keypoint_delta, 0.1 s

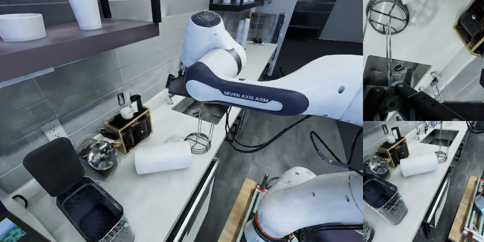R 6 346 616, -15 86 48, -98 -21 7, 87. Camera 757, 0 61 79, 100 0 0

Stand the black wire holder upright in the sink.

R521506524516497501504507497
